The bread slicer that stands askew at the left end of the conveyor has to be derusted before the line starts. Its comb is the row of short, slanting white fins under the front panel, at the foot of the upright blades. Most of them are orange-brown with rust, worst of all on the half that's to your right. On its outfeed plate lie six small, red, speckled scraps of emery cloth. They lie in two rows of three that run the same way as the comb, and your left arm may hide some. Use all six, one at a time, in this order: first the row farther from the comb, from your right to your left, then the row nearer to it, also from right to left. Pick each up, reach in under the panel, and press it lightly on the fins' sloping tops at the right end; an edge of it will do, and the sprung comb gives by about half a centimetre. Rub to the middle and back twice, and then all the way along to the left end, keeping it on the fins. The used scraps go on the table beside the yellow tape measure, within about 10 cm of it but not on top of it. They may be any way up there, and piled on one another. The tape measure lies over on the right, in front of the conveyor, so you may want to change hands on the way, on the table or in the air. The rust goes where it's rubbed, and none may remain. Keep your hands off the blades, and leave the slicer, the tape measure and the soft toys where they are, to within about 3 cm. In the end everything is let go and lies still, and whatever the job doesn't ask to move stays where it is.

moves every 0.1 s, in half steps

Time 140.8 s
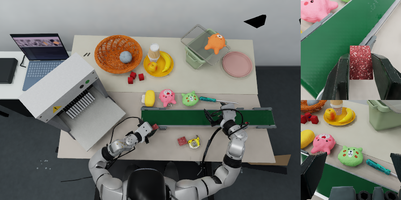C570 R577708316466544583593501537082e582708241 L513741298570551550558500418025e446728255

L577524463498524500490
L577524465498522500490
L579524465498520500490
L579524465500518500490
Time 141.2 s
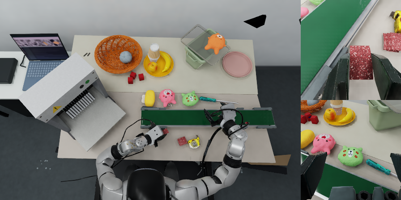C570 R577708316466544583593501537082e582708241 L526745293576551540547500412025e454730258

L577522463500518500490
L577522463500518502490
L577520463500516502490
L577522463500514500490
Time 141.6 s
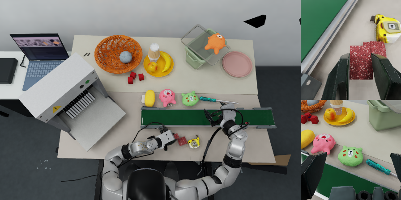C570 R577708316466544583593501537082e582708241 L540748287580551533538500408025e464732260

L575522464500512500490
L577520463500510500490
L551526474500508500490
L524534485
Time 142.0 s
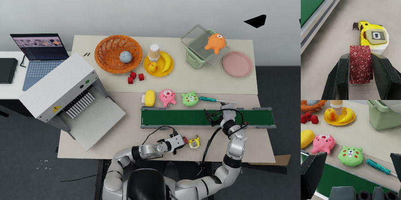C570 R577708316466544583593501537082e582708241 L550752283581551530535500406025e472733260

L508532492
L508526488
L508514488500502498524
L508504486500504498524
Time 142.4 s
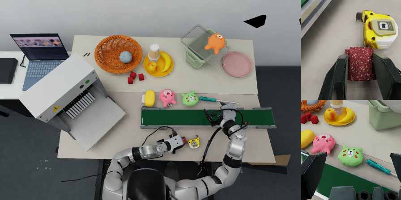C570 R577708316466544583593501537082e582708241 L550757284580552530535501406038e471734259

L510498486498504498519
L510498486
L510496488
L510496488
